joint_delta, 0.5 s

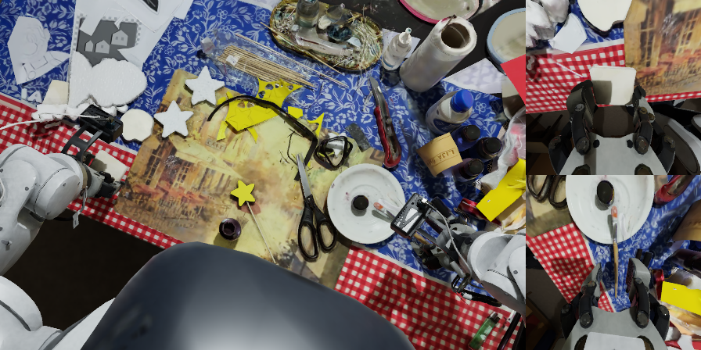R joints -9 -16 -14 -110 -33 -27 39, 335 -250 72, 11 36 -93, 96 -28 0, 43. L joints 121 -58 -100 -129 57 4 -77, 211 343 49, 20 -2 -98, -12 -99 -1, 63. Camera 193 6 1028, 14 6 -99, 38 -92 0

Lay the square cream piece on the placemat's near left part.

R500500500500500500500501 L335446781485687736402482
